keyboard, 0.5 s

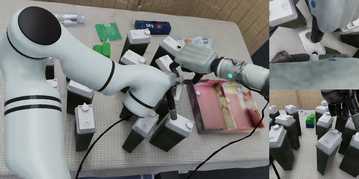R 311 625 441, -10 97 -20, -76 5 65, 17, tips -12 99 115, -29 114 143, -31 81 89, -41 86 70, -56 84 59. L 278 633 349, 58 72 -38, 19 34 92, 93, tips -11 71 140, -1 152 148, 13 80 96, 28 85 79, 41 88 64. Camera 853, 21 83 51, 97 -25 0

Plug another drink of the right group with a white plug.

R> f14 x17
